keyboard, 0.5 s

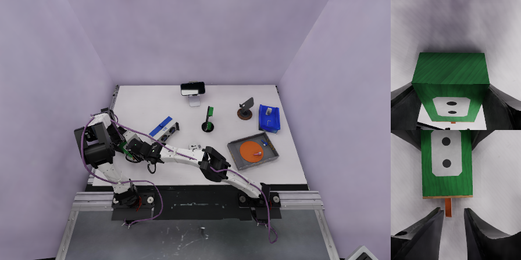R -295 892 401, -60 64 48, 62 0 78, 24. L -383 930 457, 0 100 -1, 59 1 81, 64. Camera 951, 0 85 52, 100 0 0

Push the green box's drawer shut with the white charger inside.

R> d61 r11 w6 k5 e8 l1 x1 L> d1 k1 z15
